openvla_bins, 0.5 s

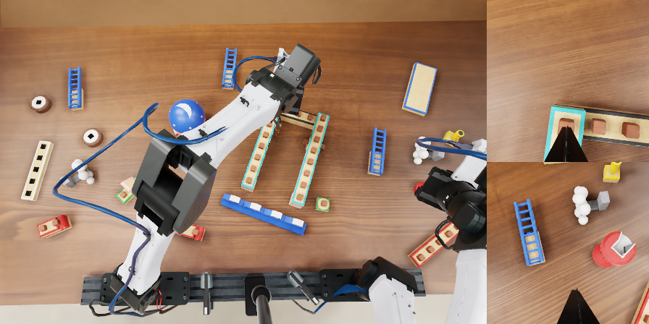R 388 39 606, 26 -23 94, 89 43 -14, 0. L 90 -164 768, 11 -21 97, 98 21 -6, 0. Camera 780, 0 -30 -95

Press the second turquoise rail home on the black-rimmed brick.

128 128 128 128 128 128 0 129 132 142 128 129 128 0
